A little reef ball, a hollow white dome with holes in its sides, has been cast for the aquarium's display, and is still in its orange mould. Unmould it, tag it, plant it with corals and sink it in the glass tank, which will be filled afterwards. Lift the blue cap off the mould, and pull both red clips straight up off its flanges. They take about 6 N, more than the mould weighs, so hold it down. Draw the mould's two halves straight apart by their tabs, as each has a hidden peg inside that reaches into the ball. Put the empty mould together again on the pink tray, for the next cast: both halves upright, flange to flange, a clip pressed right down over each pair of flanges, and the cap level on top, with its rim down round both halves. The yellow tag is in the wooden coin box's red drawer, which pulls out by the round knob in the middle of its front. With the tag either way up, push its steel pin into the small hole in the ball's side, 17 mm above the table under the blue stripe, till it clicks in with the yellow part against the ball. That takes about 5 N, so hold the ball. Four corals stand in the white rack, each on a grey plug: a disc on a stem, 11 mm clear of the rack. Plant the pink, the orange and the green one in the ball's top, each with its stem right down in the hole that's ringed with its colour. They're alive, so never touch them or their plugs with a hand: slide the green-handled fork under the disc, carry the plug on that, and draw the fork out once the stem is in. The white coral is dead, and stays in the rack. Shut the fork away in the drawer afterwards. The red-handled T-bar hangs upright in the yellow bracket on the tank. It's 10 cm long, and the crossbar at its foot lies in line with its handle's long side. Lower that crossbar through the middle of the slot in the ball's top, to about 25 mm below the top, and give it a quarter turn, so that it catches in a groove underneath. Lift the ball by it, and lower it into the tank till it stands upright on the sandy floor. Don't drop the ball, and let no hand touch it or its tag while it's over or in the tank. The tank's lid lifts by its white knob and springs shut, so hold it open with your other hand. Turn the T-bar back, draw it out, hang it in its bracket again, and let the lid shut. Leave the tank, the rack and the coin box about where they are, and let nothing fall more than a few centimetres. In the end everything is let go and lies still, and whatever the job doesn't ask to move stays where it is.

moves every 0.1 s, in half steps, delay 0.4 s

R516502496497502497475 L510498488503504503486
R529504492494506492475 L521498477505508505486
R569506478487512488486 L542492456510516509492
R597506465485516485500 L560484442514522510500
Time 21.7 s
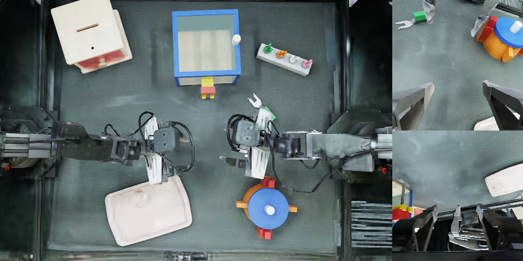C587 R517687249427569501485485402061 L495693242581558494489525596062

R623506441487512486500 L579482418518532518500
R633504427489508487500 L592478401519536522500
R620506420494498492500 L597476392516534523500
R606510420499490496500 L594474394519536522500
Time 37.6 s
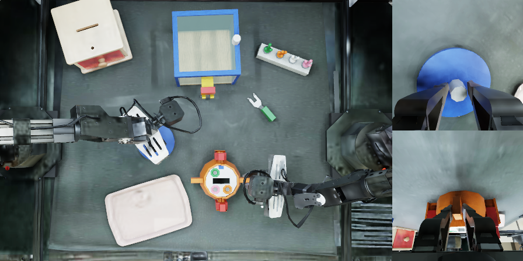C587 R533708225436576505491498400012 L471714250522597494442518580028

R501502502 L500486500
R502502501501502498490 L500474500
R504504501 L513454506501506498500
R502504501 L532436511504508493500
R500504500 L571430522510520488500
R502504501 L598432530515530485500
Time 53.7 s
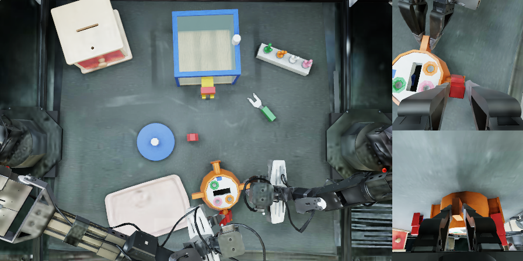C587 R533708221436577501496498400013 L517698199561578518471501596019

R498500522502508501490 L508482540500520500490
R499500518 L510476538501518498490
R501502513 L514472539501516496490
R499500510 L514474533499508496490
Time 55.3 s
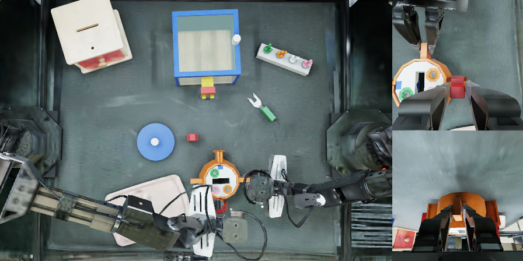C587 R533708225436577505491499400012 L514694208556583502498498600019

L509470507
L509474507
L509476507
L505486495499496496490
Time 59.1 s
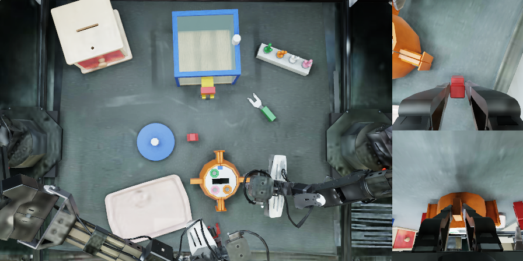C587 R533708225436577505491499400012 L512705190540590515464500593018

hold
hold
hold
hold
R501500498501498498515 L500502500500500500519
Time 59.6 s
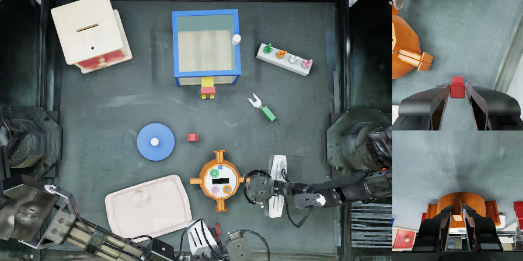C587 R533708225436577505491499400012 L512705190540591515464501593018

R501500498499500498515 L501500498500500500519
R498500499498500499512 L500500500500500500515
R496496499 L500492500
R496496501 L502492501
L502492499
L502492501
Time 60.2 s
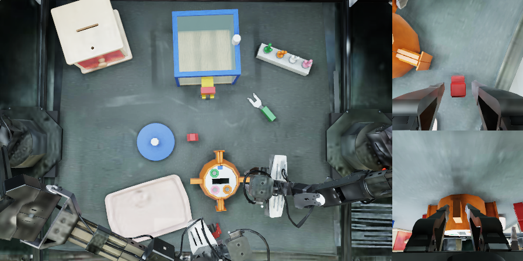C587 R534709225437578505491499400025 L512707189539591515463500593035

R494494500499494502500 L500480500
R491494502499488502500 L500466500
R489492501501484502500 L497432510501504498500
R492494500501482502500 L495400517499506496500
R494494498499488502500 L484384541497510495500
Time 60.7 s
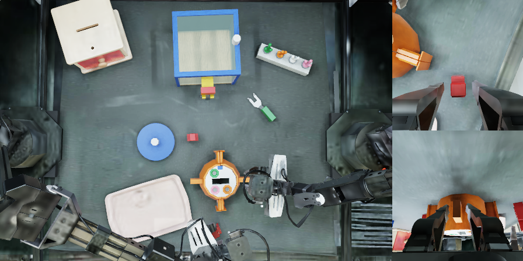C587 R533709225437577505491499400026 L512707189539591515463500593036

R498498499499494502500 L474384561497516495500
L466422578499518496500
L460464584501520498500
L452522588501524498500
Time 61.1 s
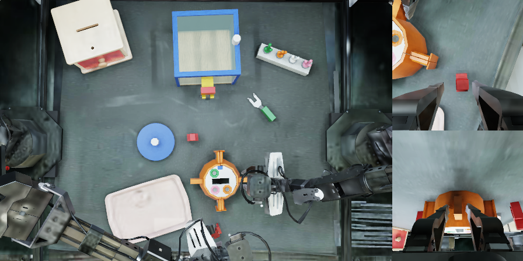C587 R532708225436577499500499400026 L511697191539591514467499594036

L448560596500526500500
L452582590498522499500
L454588583498520499500
L465568557498514499500
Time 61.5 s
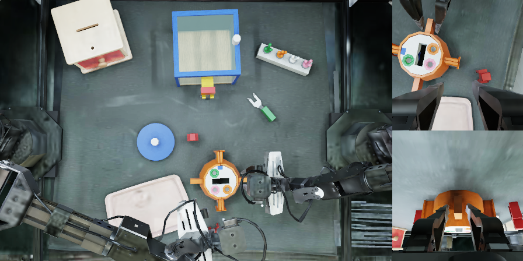C587 R532708225435576498502499400026 L505686205542590509479500598036

L475548537498510499500
L485524517
L491510504
L498514501
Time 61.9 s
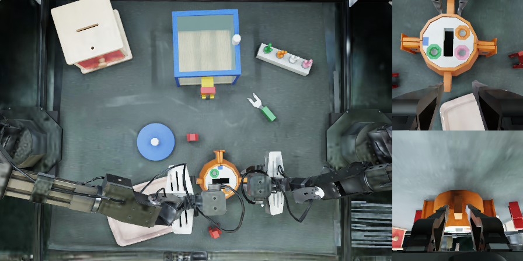C587 R532708225435576498502499400026 L498699220543590503494500600036

L502524501
L506536502
L508546500
L505546504
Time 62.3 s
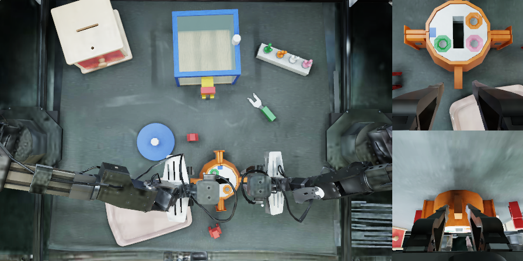C587 R532708225435576498502499400026 L496703223544590501497500600036

L507538504
L505524504
L504516501
L502512501
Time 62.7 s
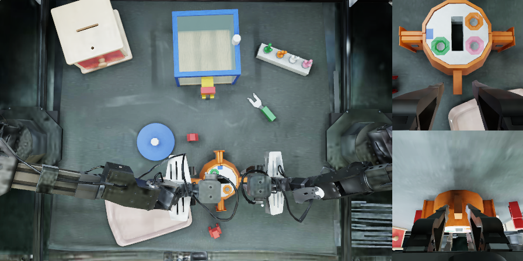C587 R532708225435576498502499400026 L497705223545589500498501600036

L502510501
L500510500
L502510501
L500508500
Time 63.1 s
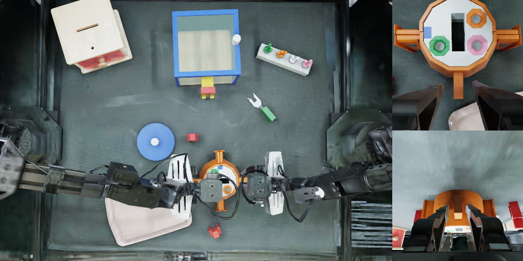C587 R532708225435576498502499400026 L498709223544590501498500600036

L498506499
hold
hold
R500500500500500500474 L500500500500498500464
R500500500500500500474 L499502502500498500464
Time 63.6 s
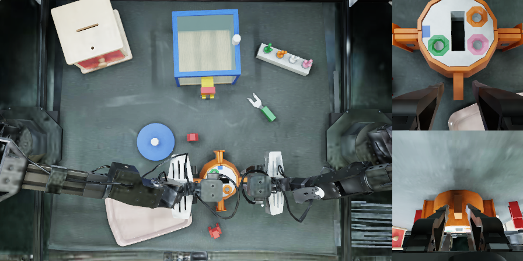C587 R532708225435576498502499400026 L498710223544590501498500600036

R500500500500500500487 L500500500500500500478
R500500500500500500489 L500500500500500500489
R498500499500500500489 L500500500500500500489
R500500500500500500489 L500500500500500500489
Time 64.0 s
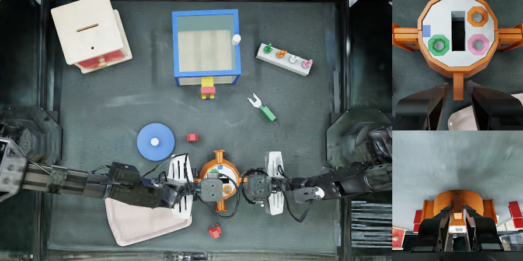C587 R532708225435576498501499400013 L498710223544590501497500600017

R506500500 L494498498
R513498497 L488496497
R523498498 L478496496
R527498499 L468498495
R534496499 L459494497
R540494499 L455492496
R532480499 L460472495
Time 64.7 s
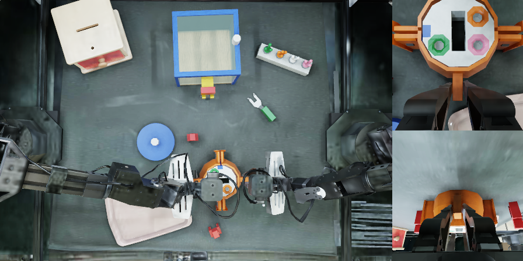C587 R532708225435576498501499400012 L498710224544590501497500600012

R519466497501496498490 L468452495
R512446495 L467448493501508498490
R509430490494500500490 L461454489501514498490
R498410485491508502490 L433474481500532500490
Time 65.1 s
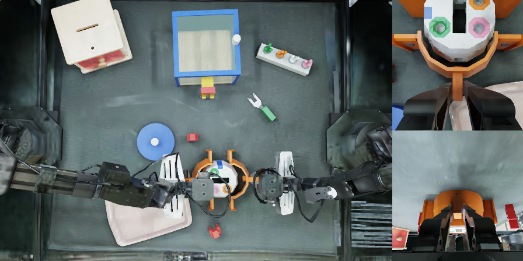C587 R539706226435576498501499400012 L492710224543590501496500600012

R490398483491512502490 L405490475500546500490
R468410472493520502490 L378498468498562499490
R451424461493526502490 L359504462498570499490
R415452441495530503490 L360506465496566499490
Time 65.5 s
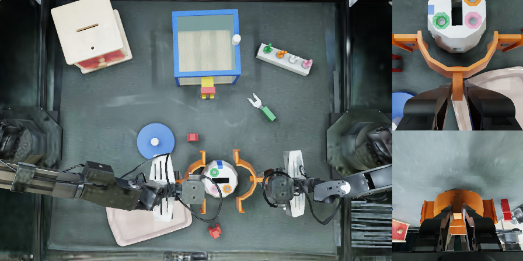C587 R542697226436577499503501400012 L487703223543590499502500600012

R390474427498532501490 L370508468496560499490
R373500421501532502490 L405508477496542501490
R368514417501530504490 L434506483498528501490
R368530417501530504490 L461506489499514504490
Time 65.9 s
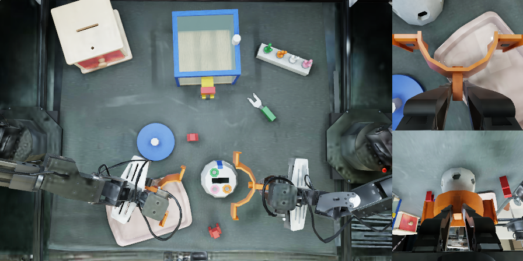C587 R536684222436577505489498401012 L466702219540590484541499591012

R369538418501528504490 L479506494499506504490
R373542419501528504490 L487506496
R375542421499530504490 L488506497
R388536427498532506490 L490506499
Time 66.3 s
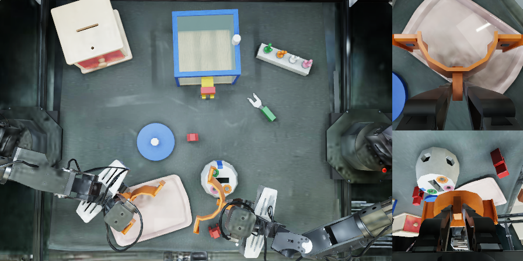C587 R516686210440578519468498405012 L451702216535589473562499578012

R398530434496534505490 L490506499
R429512451496528505490 L492504498
R452496464496524507490 L496504499
R473482478498512508490
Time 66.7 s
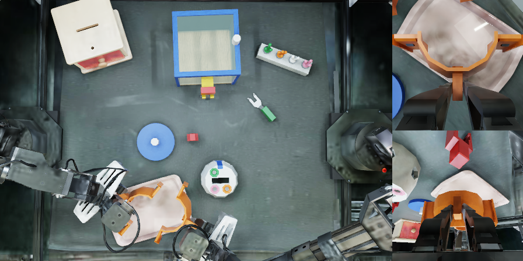C587 R494697197445578532450500413012 L450703216534590472563500578012

R484476483498504506490
R489472487496500507490
R491474487496498507490
R491474487496498507490
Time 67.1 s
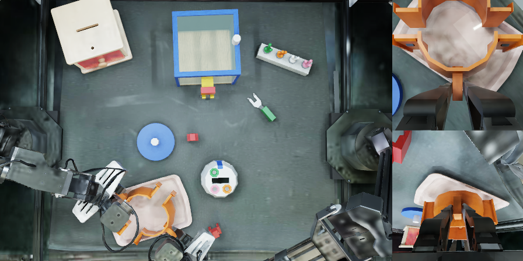C587 R483704191452578541436500423012 L449703216534590472563501577012

R491472489496498505490
R491474489496498505490
R493478494
R497484497
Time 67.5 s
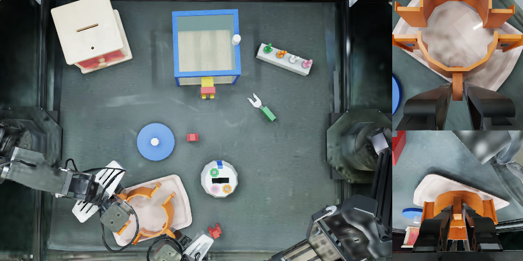C587 R482704191453577542434500425012 L449703216533590472564501577012

R496484499
R496488499
R498494499
hold
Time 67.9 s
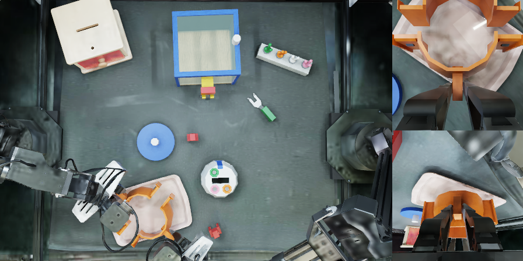C587 R482702190451577541434499425012 L449703216533590472564501577012

hold
hold
hold
hold
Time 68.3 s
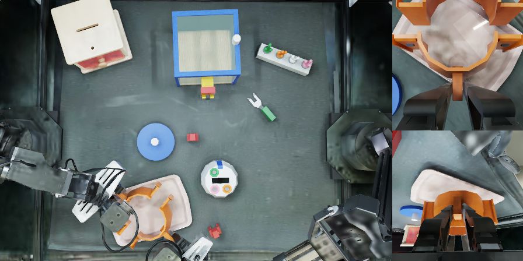C587 R481701189451577540435498424012 L449703216533590472564501577012

hold
R496506507 L504506495
R490514512500504500490 L508512492
R487522517 L510520488
R485530523502506499490 L514520487
R487538525503506497490 L513518489
R492542523503506497490 L513514491
R493538517 L510510493
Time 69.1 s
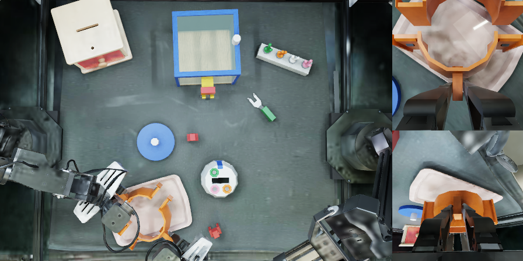C587 R481701189450577540435497424012 L449704215533590472564501577012

R496536515 L510508493
R495532517 L510504493
R495528517 L510504493
R495526517 L506502493
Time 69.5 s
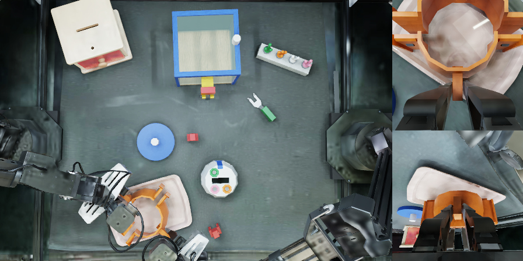C587 R479702191450577541434497425012 L451708214533590472564501577012

R496524513 L504502495
R499522512 L501502496
R500522515 L501500496
R500522515
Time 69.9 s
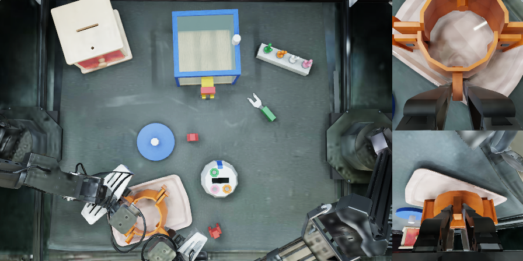C587 R478704191450576541434497425012 L452709213534590472563501577012

R500524515 L501500496
R501518513 L501500496
R499512512
R499508512
R498502508
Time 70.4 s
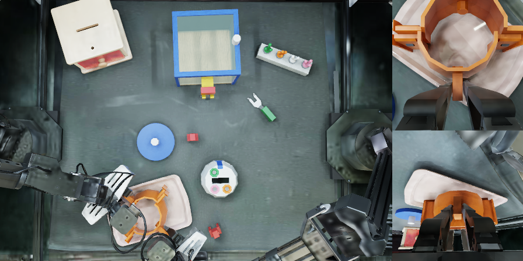C587 R478705191450577541434497425012 L452709213534590472564500577012

R497502510
R498502508
R498500508
R498500508
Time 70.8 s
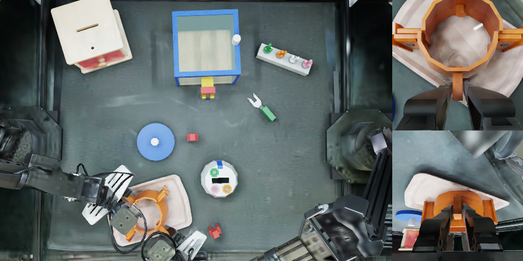C587 R478707192451577541434498425012 L452709213534590472564500577012

R498500508
R498498506
R496500505
R498500506
R498500506
R496498505
R498498506
R498500506
R498500506
R498500506
R499500504
R499500504 L496498499
R497498503 L494496500
R499500504 L490496499
R499500504 L488498497
L491496495
L493496496
L495496495
L496498493
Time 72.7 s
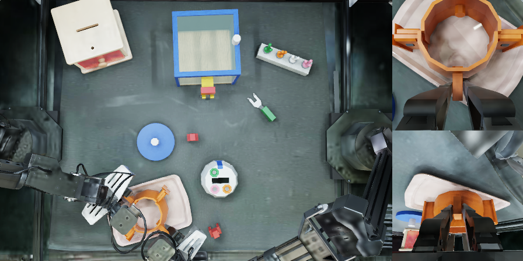C587 R478707192451577541433498425012 L452709213533590472564500577012

L498498493
L500498492
L500498494
L500500494
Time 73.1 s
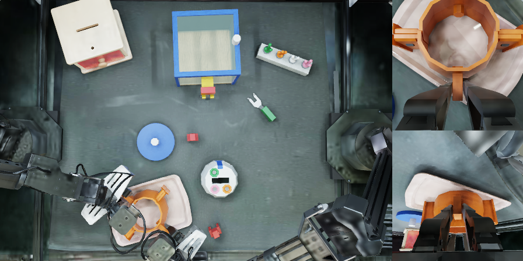C587 R478707192451577542433498426012 L452709213533590472564500577012

L500498494
L500498494
L500498494
L500498494
L500498494
L500500494
L500498494
L500500494
R500500500500500500523 L500498494500498500523
R501500498500500500523 L500498494501498498523
R501500496500500500518 L501500496501500498518
R507500477 L506498502
R507500477 L504498501
R508502479
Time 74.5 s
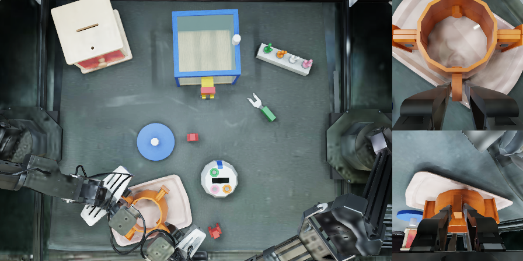C587 R477707194452577543432498427024 L451709212533590472563501577024

R507502481
R516492473 L498486506
R521482471 L493474510
R534460468498498501500 L486446521499496502500
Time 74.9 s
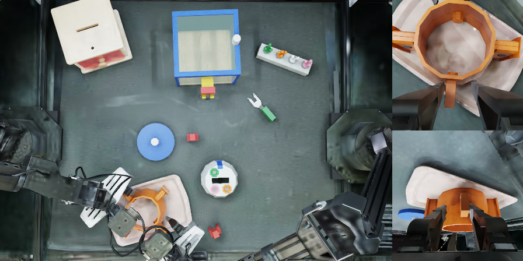C587 R477707195452577543431498427034 L451709212534590472563501578034

R543436466495500503500 L481426530499490504500
R558412477490506506500 L495420555500478506500
R574402488488510507500 L509422573502470507500
R588402498485514508500 L539442598504460509500
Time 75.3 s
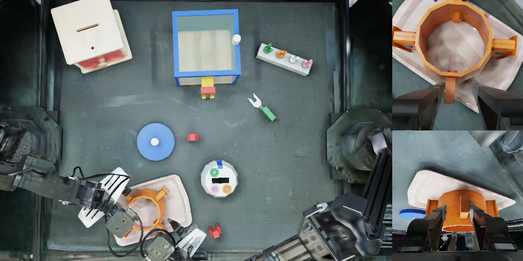C587 R478706193453577544432499427034 L450707212533590472564500577034

R597408502485518508500 L562460613503458511500
R607422511486522504500 L585488619503456513500
R615438518487524503500 L598510617504456514500
R623462528490526499500 L609526606504456514500
